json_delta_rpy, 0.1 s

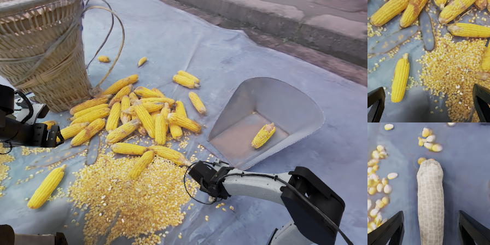R 254 -183 37, 48 -17 -86, -35 -94 -1, 61. L 277 399 305, 47 1 -88, 1 -100 -1, 98. Camera -119 -35 798, 70 -2 -72, -1 -100 2

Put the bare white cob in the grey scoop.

{"right": {"position": {"x": 1.0, "y": 0.0, "z": -2.6}}}
